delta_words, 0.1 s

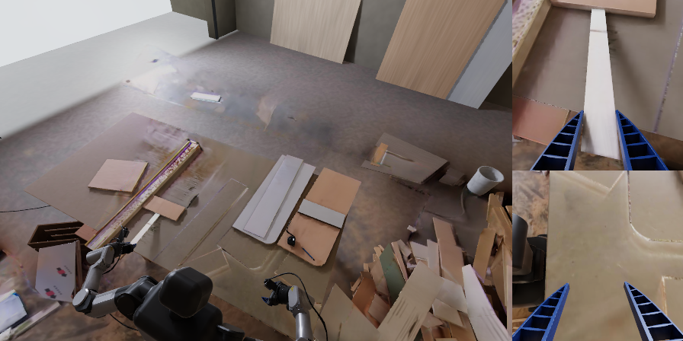R 63 1524 466, -55 77 34, 52 -1 86, 72. L -794 1518 751, 12 79 60, 98 0 -19, 40. Camera 1641, 0 74 68, 100 0 0

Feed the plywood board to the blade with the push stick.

R right 0 tipaway 0 close 1 L right 1 up 1 away 6 tipaway 0 close 40
